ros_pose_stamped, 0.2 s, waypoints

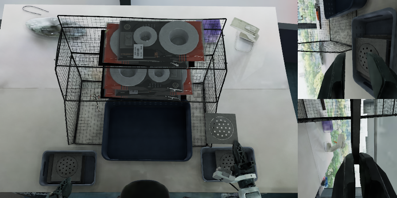R 247 -274 200, 99 15 0, 1 -6 100, 9. L 142 251 125, 80 -33 -51, -52 5 -85, 26. Camera -1 4 1147, 39 -1 -92, -1 -100 1
right_pose: {position: {x: 0.2465, y: -0.2736, z: 0.2005}, orientation: {x: 0.477, y: 0.521, z: 0.551, w: 0.444}}
right_gripper: {position: 0.0089}
left_pose: {position: {x: 0.1422, y: 0.2508, z: 0.1254}, orientation: {x: -0.536, y: 0.683, z: -0.432, w: 0.243}}
left_gripper: {position: 0.0255}

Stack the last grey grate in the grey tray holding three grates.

right_pose: {position: {x: 0.2210, y: -0.2879, z: 0.1738}, orientation: {x: 0.490, y: 0.543, z: 0.531, w: 0.427}}
right_gripper: {position: 0.0000}
left_pose: {position: {x: 0.1421, y: 0.2508, z: 0.1255}, orientation: {x: -0.536, y: 0.684, z: -0.432, w: 0.243}}
left_gripper: {position: 0.0256}
